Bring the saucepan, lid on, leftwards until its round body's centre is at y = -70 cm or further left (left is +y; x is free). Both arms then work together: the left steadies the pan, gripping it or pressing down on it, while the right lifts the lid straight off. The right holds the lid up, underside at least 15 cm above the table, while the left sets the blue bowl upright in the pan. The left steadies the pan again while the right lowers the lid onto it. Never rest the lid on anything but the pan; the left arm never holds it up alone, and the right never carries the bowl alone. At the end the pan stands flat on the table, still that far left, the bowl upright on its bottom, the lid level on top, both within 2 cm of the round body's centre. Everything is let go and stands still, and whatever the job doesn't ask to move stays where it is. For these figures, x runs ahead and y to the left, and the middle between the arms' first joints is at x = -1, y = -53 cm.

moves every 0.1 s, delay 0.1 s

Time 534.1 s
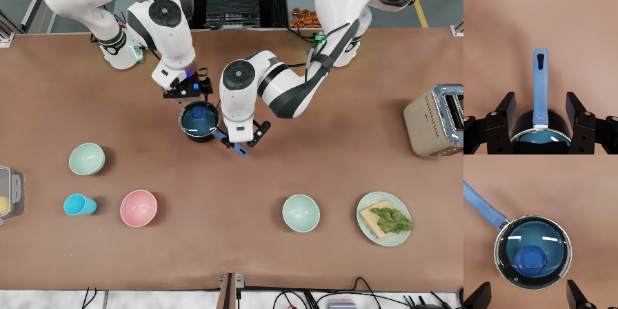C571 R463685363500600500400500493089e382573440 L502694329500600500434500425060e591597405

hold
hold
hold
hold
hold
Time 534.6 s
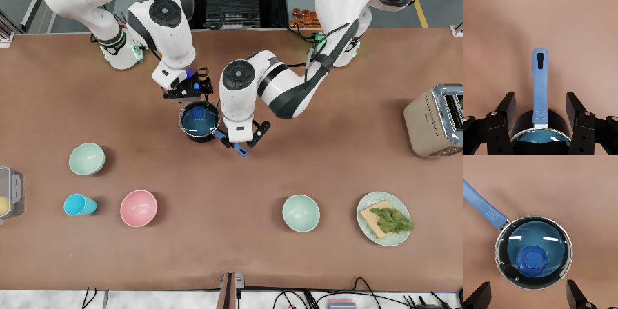C571 R464685363500600500400500492089e382573439 L502694329500600501434500425060e591597405

hold
hold
hold
hold
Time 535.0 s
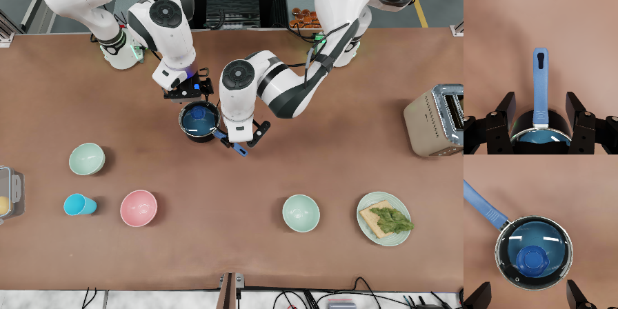C571 R464685363500600500400500492089e382574439 L502694329500600501434500425060e591597405

hold
hold
hold
hold
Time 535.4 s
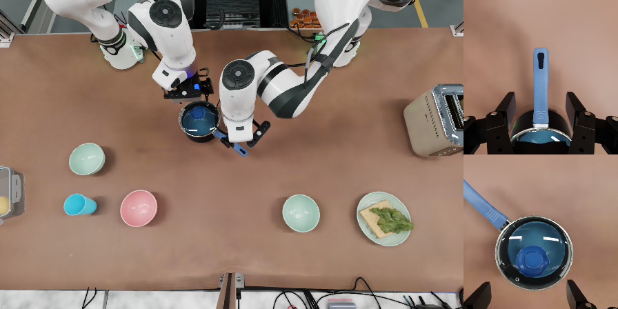C571 R464685363500600500400500492089e382574439 L502694329500600501433500425060e591597405

hold
hold
hold
hold
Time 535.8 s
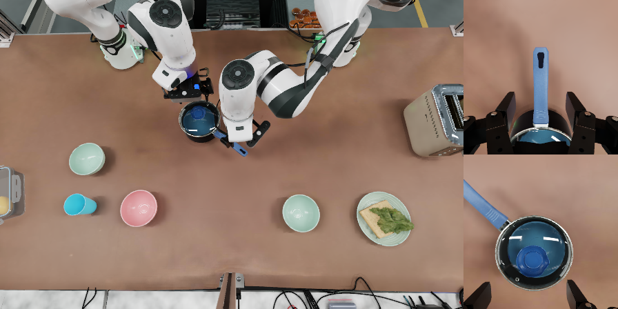C571 R464685363500600500400500492089e382574439 L502694330500600501433500425060e591597405

done
